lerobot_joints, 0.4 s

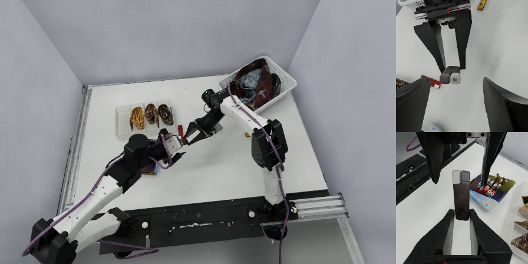R joints 27 119 103 -73 -48 79, 286 10 179, -33 67 -67, 81 56 16, 24. L joints -39 60 41 2 22 21, 246 45 223, 46 -84 -28, -88 -40 -25, 66. Camera -128 -1 987, 48 -3 -87, -9 -100 -2
{"right_j1.pos": 27.3, "right_j2.pos": 118.7, "right_j3.pos": 103.4, "right_j4.pos": -72.9, "right_j5.pos": -48.4, "right_j6.pos": 79.0, "right_grip.pos": 26, "left_j1.pos": -38.7, "left_j2.pos": 60.2, "left_j3.pos": 41.3, "left_j4.pos": 1.6, "left_j5.pos": 21.8, "left_j6.pos": 21.4, "left_grip.pos": 72}

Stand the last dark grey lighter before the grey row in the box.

{"right_j1.pos": 27.3, "right_j2.pos": 118.4, "right_j3.pos": 103.5, "right_j4.pos": -73.1, "right_j5.pos": -48.2, "right_j6.pos": 78.8, "right_grip.pos": 13, "left_j1.pos": -38.7, "left_j2.pos": 60.0, "left_j3.pos": 42.6, "left_j4.pos": 1.5, "left_j5.pos": 22.1, "left_j6.pos": 22.7, "left_grip.pos": 72}
